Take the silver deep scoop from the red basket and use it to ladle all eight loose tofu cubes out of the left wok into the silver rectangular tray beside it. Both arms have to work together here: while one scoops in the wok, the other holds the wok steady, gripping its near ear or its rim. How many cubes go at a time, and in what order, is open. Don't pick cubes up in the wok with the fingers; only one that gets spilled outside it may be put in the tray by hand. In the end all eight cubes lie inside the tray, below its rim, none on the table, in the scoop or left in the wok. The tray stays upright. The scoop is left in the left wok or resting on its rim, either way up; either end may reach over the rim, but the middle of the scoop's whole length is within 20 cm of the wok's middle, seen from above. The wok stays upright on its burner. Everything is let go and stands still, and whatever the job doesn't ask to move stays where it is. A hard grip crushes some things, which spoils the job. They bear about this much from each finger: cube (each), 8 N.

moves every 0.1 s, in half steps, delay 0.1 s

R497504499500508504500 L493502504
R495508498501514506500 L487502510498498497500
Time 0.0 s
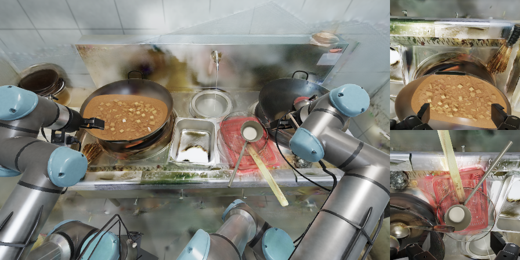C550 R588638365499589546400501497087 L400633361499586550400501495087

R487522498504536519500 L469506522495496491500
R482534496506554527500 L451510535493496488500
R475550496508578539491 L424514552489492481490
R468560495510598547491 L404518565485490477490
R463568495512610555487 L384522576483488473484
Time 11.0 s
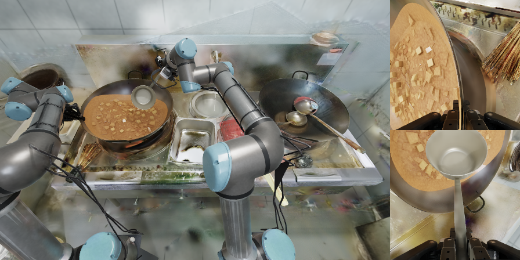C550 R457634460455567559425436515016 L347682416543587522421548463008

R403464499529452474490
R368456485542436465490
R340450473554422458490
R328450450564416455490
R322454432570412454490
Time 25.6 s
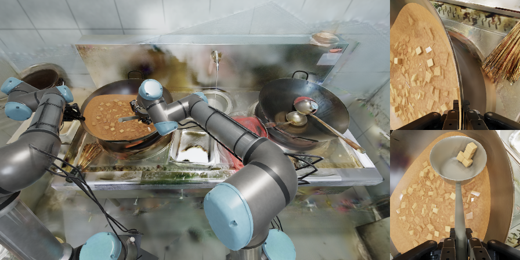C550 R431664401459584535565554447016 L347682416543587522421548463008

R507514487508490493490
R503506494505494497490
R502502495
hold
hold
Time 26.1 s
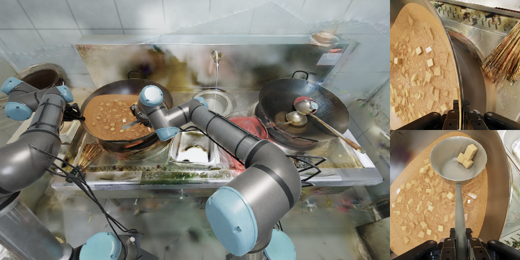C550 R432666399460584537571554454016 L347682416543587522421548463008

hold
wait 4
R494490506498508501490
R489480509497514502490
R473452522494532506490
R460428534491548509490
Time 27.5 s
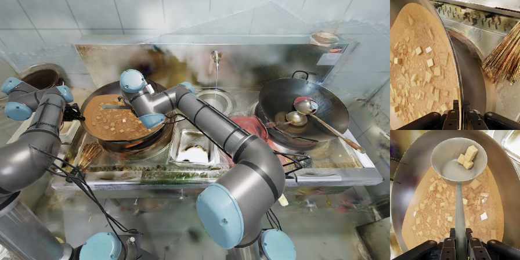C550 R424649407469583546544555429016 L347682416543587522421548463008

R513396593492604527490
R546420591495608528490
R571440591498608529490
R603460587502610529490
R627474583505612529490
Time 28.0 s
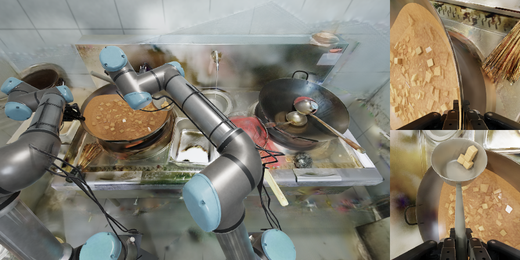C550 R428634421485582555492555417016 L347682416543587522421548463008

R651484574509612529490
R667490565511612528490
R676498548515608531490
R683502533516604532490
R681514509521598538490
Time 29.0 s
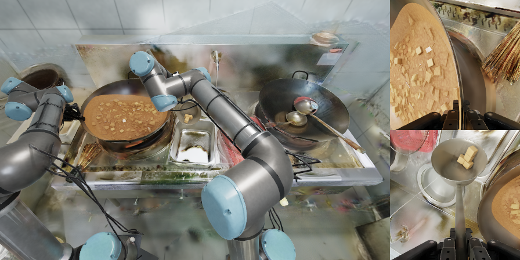C550 R476636429518573565410539481016 L347682416543587522421548463008

R639632381553542583490
R634654370556534588490
R622668358560522586490
R612672348563514579490
R586656342569506562490
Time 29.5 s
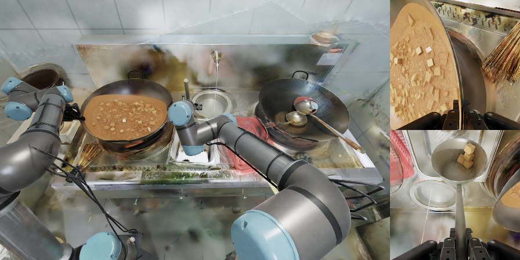C550 R495655413506559581400500508016 L347682416543587522421548463008

R565638333576500547490
R545616342579498531490
R528602349581498519490
R519582375572498510490
R515566400565500505490
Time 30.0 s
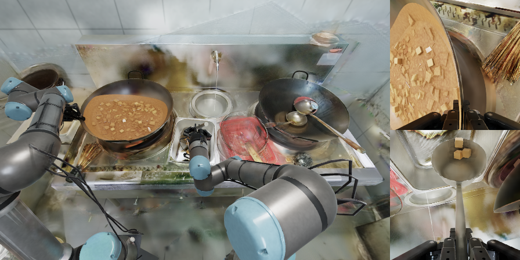C550 R503673396497531595403476505016 L347682416543587522421548463008

R513552429554500502490
R512540456544500501490
R510530476530500500490
R507520492520500498490
R503514498511500499490
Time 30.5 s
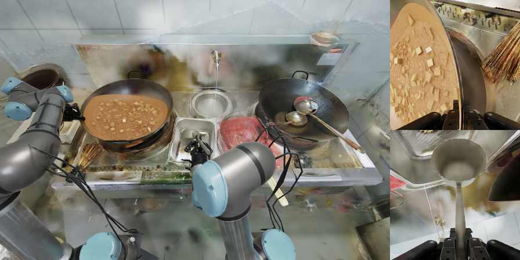C550 R505680387496505600403474498016 L347682416543587522421548463008

R501508502
R501506502
R499504503
hold
hold
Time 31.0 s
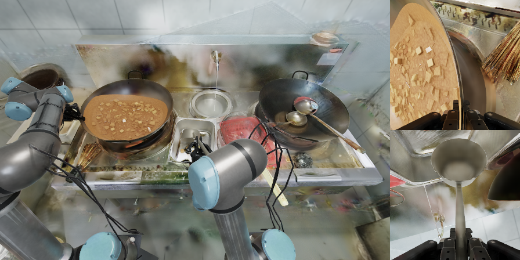C550 R505681386496502600403475497016 L347682416543587522421548463008

hold
hold
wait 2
R505488504497500502490
R510474510493498504490
R523436524483498510490
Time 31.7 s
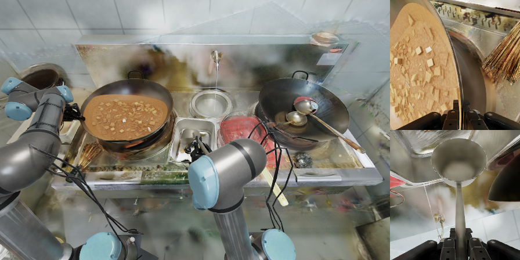C550 R505681387496502600403475497016 L347682416543587522421548463008

R535404538472496516490
R549368555460494522490
R561342569451494527490
R564326577446494530490
R564314581445496533490
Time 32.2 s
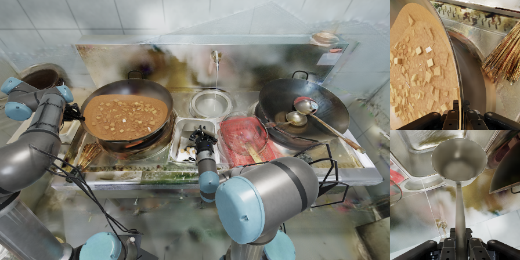C550 R510667395493517598406467499016 L347682416543587522421548463008

R555302586444498536490
R547292588445500537490
R530294591448500538490
R512300592453500538490
R479332594455496534490
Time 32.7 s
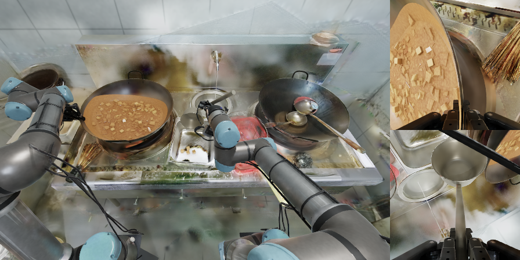C550 R517640409487542590413452509016 L347682416543587522421548463008

R449364597460492531490
R407412605465486527490
R374452614467482523490
R345486621470478519490
R324510624470474517490
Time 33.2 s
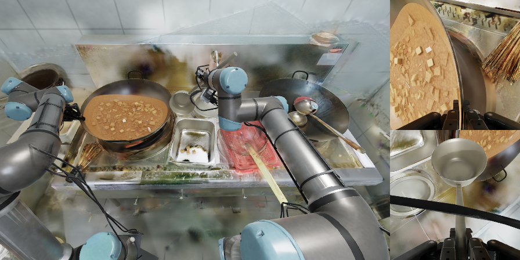C550 R508621425475556579420442516016 L347682416543587522421548463008

R316532626472472516490
R312546626471470514490
R315560624470470512490
R319570622468470513490
R338570607471472509490
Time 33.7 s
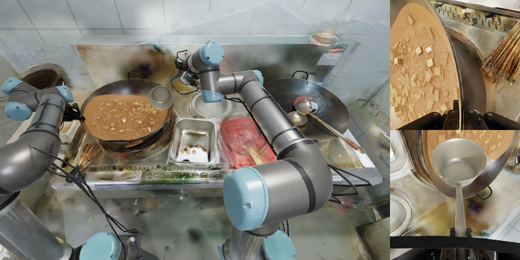C550 R481625444460565565423438514016 L347682416543587522421548463008

R355566593473474508490
R388552570478480506490
R417540549484486504490
R446526530490492503490
R468516516494496501490
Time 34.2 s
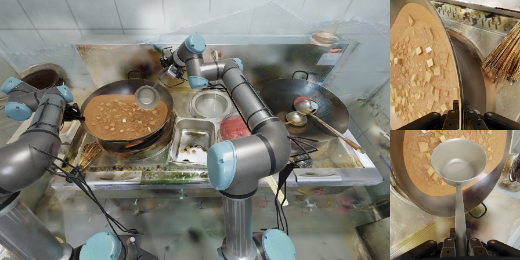C550 R461634458450571550424437513016 L347682416543587522421548463008

R482508508
R490504503
R496502500
hold
hold
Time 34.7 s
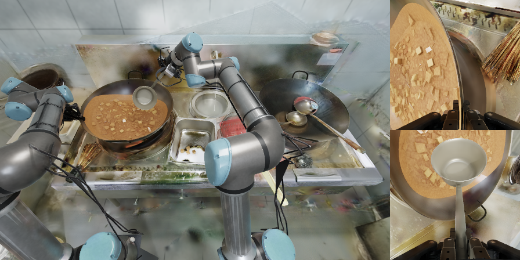C550 R458636459449571548424437513016 L347682416543587522421548463008

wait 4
R493502508503498501490
R484504516
R463514541504496500490
R444520564505496502490
R421530588508494502490
R406538606511494503490
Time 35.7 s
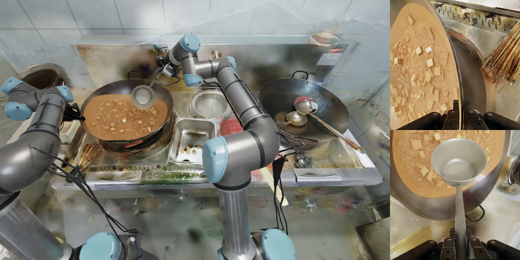C550 R454637463448571548424436511016 L347682416543587522421548463008

R399542609519492505490
R395544607525492509490
R400542595535492513490
R405542585543492515490
R414544571546494518490
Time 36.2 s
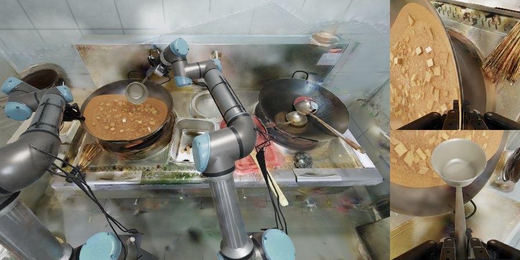C550 R439643479444563553426433502016 L347682416543587522421548463008

R421546560547494519490
R436550545544496517490
R450554533539496517490
R467558519530496513490
R482564508522498511490
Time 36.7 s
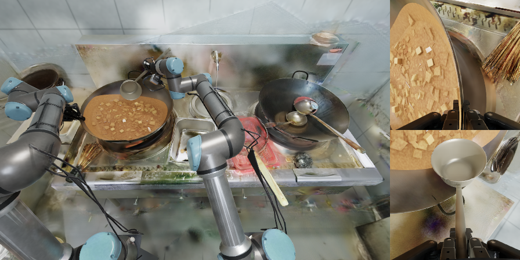C550 R428650488437544564432428483016 L347682416543587522421548463008

R491556500516498507490
R496550497510500506490
R502538487506502503490
R509528479
R515520462503506501490
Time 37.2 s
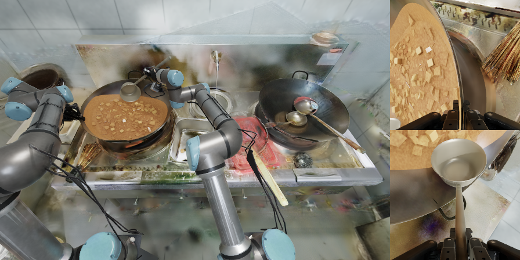C550 R426658488435536567436427477016 L347682416543587522421548463008

R524504448502510499490
R531498428502512499490
R535498414500514500490
R538496401500514500490
R541496390500514500490
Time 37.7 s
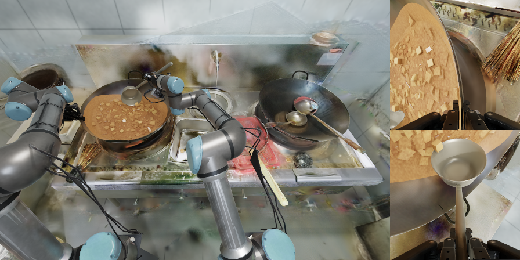C550 R430660480438536570434427480016 L347682416543587522421548463008

R542496387500512500490
R541496385502508499490
R540496388503504501490
R541496392503500501490
R539496398501494502490
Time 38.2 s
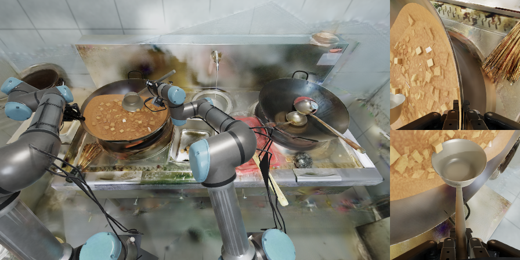C550 R436660463442536573433427483016 L347682416543587522421548463008

R539496402500490500490
R538496408500484500490
R539496414500480500490
R538496421502474499490
R539496426502470499490
